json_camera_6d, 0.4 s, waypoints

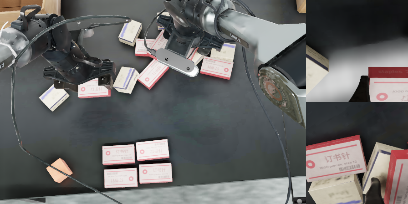R 83 -130 885, 12 17 98, -88 -43 18, 52. L -127 -37 837, 23 35 91, 97 -6 -22, 68. Camera 853, -4 -31 -95
{"right": {"position": [0.083, -0.130, 0.885], "rotation": [-0.452, 0.886, -0.103, -0.884, -0.430, 0.184], "gripper": 0.052}, "left": {"position": [-0.127, -0.037, 0.837], "rotation": [0.022, -0.934, 0.357, 0.973, -0.062, -0.222], "gripper": 0.068}}

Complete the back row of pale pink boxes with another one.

{"right": {"position": [0.083, -0.130, 0.884], "rotation": [-0.457, 0.883, -0.108, -0.883, -0.436, 0.175], "gripper": 0.043}, "left": {"position": [-0.128, -0.037, 0.837], "rotation": [0.023, -0.933, 0.359, 0.972, -0.063, -0.226], "gripper": 0.060}}
